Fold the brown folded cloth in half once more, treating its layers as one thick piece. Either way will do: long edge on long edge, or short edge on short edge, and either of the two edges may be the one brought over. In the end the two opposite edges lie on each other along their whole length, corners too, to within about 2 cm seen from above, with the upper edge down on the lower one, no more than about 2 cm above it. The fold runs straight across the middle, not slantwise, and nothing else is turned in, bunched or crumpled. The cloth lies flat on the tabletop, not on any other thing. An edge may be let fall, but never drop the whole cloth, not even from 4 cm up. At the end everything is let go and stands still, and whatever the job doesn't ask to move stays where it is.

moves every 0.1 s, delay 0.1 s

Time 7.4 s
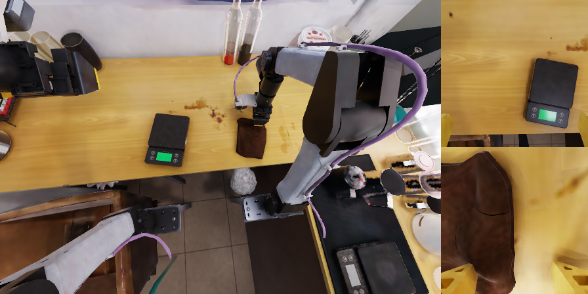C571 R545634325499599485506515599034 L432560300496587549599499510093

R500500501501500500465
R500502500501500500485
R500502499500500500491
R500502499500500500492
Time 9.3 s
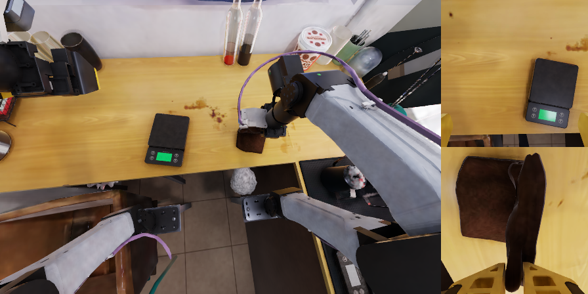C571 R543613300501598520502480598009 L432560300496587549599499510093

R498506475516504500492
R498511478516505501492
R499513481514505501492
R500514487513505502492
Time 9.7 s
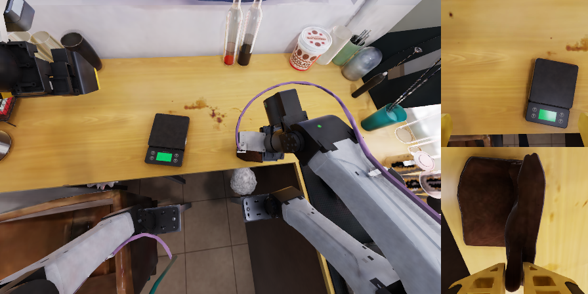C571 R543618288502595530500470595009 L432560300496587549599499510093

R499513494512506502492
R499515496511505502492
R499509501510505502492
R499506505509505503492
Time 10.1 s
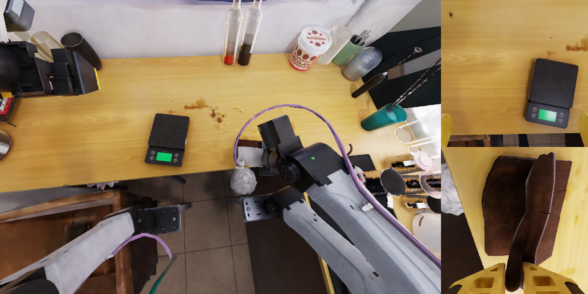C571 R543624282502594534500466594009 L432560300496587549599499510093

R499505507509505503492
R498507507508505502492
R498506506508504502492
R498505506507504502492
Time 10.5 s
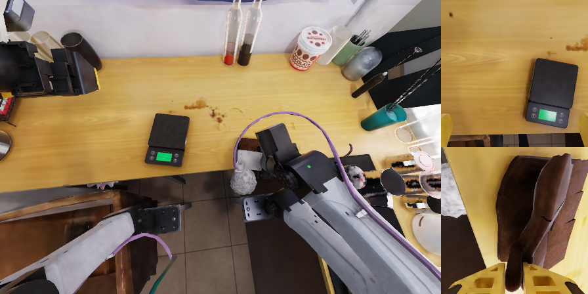C571 R543626282503593537501463593009 L432560300496587549599499510093

R499506505507504503492
R499508503506504503492
R499509502505503502492
R500507501503503502492
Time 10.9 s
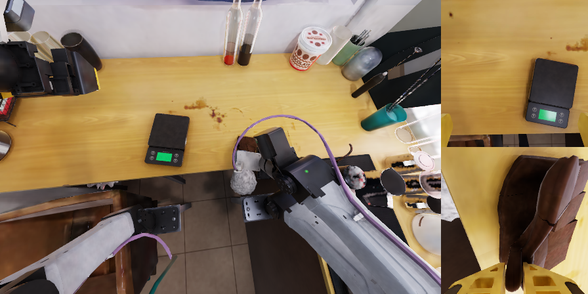C571 R543627283502591542502458591009 L432560300496587549599499510093

R500505501502503502492
R500505501502503502492
R500505501502503502492
R500504501502503502492
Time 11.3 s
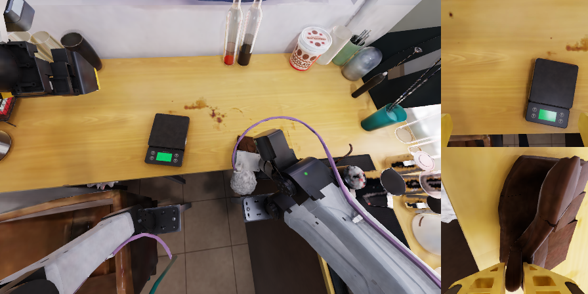C571 R543627283503590543502457590009 L432560300496587549599499510093

R500504500501503502492
R500504500501503502492
R500504500501503502492
R500504500501503502492
R500504500501503502492
R500504500501503502492
R500504500501502502492
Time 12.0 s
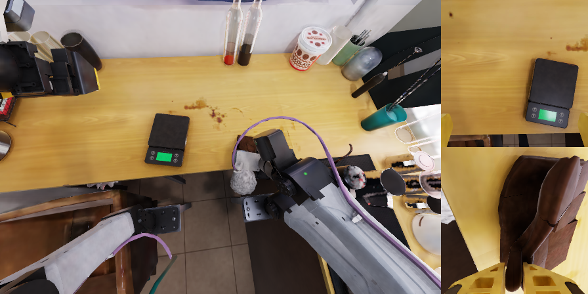C571 R542628283502590543504457590009 L432560300496587549599499510093

R500503499
R501503498
R501502498
R501502498
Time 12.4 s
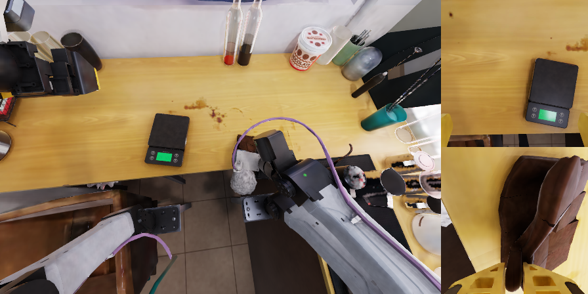C571 R542628284502590545505455589009 L432560300496587549599499510093

R500502498
R501502498
R501501496499501500516
R500500493499501500516
R500497491499501500513
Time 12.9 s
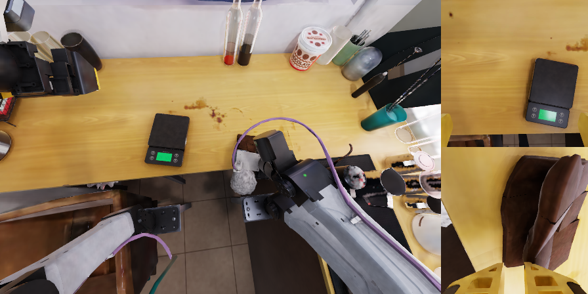C571 R542629283502590544505456590023 L432560300496587549599499510093

R501491492
R503483495
R503474498
R501459501
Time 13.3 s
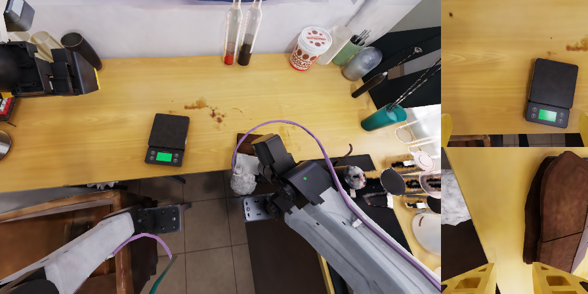C571 R542628280502591541505459591023 L432560300496587549599499510093

R500448502
R502450500
R504457497
R506473495
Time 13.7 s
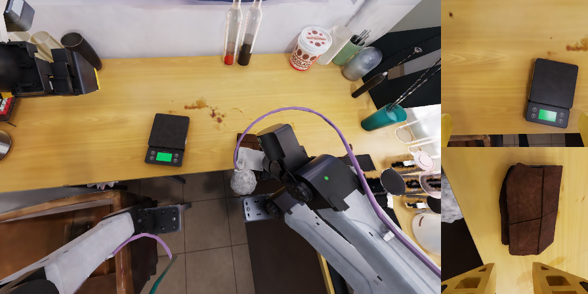C571 R541614282500590544507456590023 L432560300496587549599499510093

R505483496
R504490497
R503490499
R502489501
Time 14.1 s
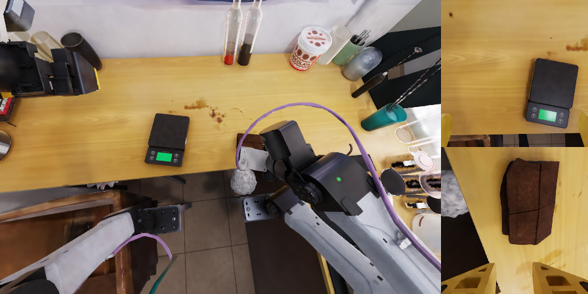C571 R542613280502591542506458591023 L432560300496587549599499510093

R502489502
R501488502
R501488503
R501488503
R501488503
R501488503
R501488503
R501488503
R501488503
R501490503
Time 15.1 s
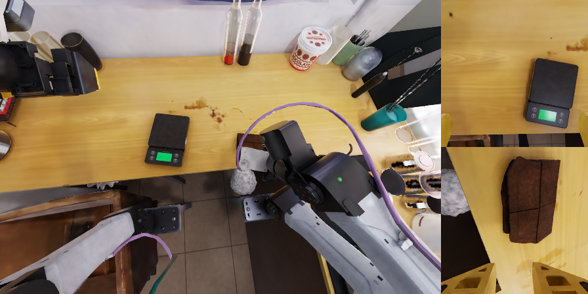C571 R542611280502590543506457590023 L432560300496587549599499510093

R501495501
R501498500
hold
hold
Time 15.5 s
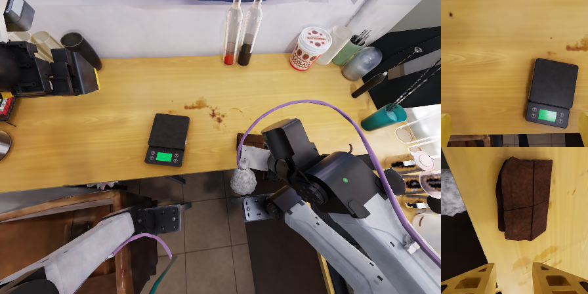C571 R542610281502590543506457590023 L432560300496587549599499510093

hold
hold
hold
hold
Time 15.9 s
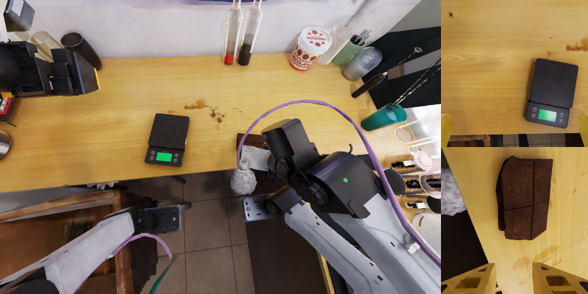C571 R542610281502590543506457590023 L432560300496587549599499510093

hold
hold
hold
hold
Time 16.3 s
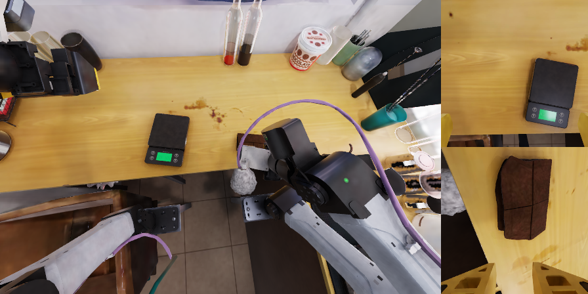C571 R542610281502590544506456590023 L432560300496587549599499510093

hold
hold
hold
hold
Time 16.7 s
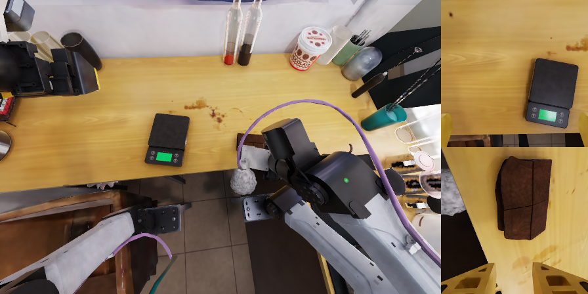C571 R542610281502590544506456590023 L432560300496587549599499510093

done
